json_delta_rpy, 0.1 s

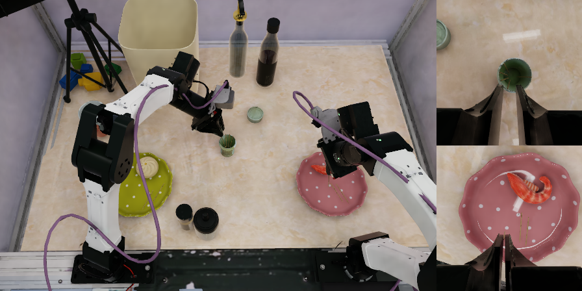R 226 -246 113, 39 18 -90, 43 -90 1, 1. L 352 29 104, -17 -80 -58, -99 15 8, 13. Camera -159 30 953, 48 1 -88, -1 -100 -1

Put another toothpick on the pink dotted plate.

{"right": {"position": {"x": -0.7, "y": -0.9, "z": -0.9}, "rotation": {"roll": 0.0, "pitch": 0.1, "yaw": -0.3}, "grip": 0.00}, "left": {"position": {"x": 0.2, "y": 0.2, "z": 0.6}, "rotation": {"roll": 0.1, "pitch": 0.1, "yaw": 0.0}}}
